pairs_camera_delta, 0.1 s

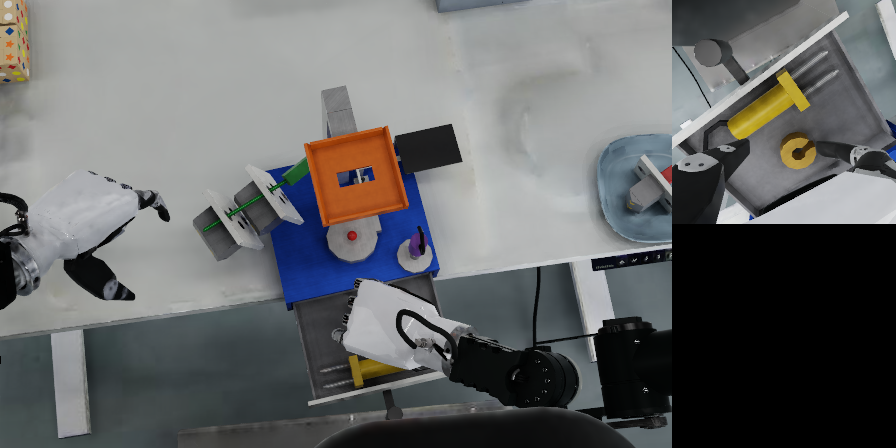R 46 140 1119, -11 31 94, -92 -39 3, 46, tips -15 111 193, -15 183 201, -26 128 150, -48 134 144, -69 139 137. L -199 30 1022, 60 44 67, 36 -89 27, 83, tips 57 104 193, 57 206 200, 60 135 146, 80 139 136, 101 145 128. Camera 1181, 0 -29 -96

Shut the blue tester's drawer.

R: position x=+3 y=+6 z=-4 rotation rx=-0.9 ry=+0.5 rz=-0.2 grip=+6 thumb thumb_x=+0 thumb_y=+0 thumb_z=+0 index index_x=+0 index_y=+0 index_z=+0 | L: position x=+0 y=+0 z=+0 rotation rx=-0.1 ry=+0.0 rz=+0.1 grip=+3 thumb thumb_x=+0 thumb_y=+1 thumb_z=+0 index index_x=+0 index_y=+0 index_z=+0
